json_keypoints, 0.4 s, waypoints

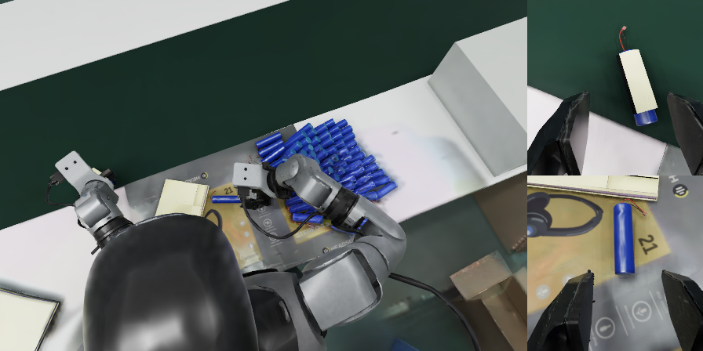R 250 -90 46, 23 62 -75, 93 -37 -2, 47. L 410 220 34, 63 25 -73, 38 -92 1, 56. Camera 8 -55 764, 35 -12 -93, -36 -93 -2
{"right": {"points": [221.7, -163.4, 136.4, 218.6, -77.1, 46.7, 280.5, -102.0, 45.3]}, "left": {"points": [334.0, 189.8, 122.2, 424.0, 185.0, 34.4, 395.0, 255.4, 33.8]}}

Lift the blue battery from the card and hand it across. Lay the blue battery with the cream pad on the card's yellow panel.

{"right": {"points": [222.7, -160.1, 140.1, 220.4, -73.1, 51.0, 282.6, -97.4, 50.7]}, "left": {"points": [340.2, 182.7, 132.9, 433.3, 178.2, 48.5, 406.1, 248.3, 48.3]}}
